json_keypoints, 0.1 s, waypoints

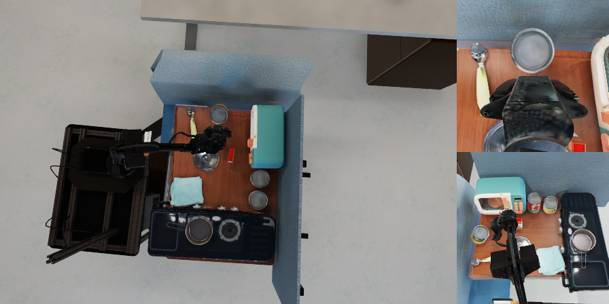R 332 163 61, -1 48 -88, 100 6 2, 50. Camera 388 -19 1152, -1 10 -100, 99 11 0
{"arm": {"points": [333.4, 105.3, 165.8, 297.1, 161.0, 59.9, 366.8, 165.0, 61.2]}}

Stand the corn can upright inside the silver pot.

{"arm": {"points": [333.4, 114.0, 135.9, 297.0, 168.9, 29.6, 367.5, 172.5, 30.7]}}
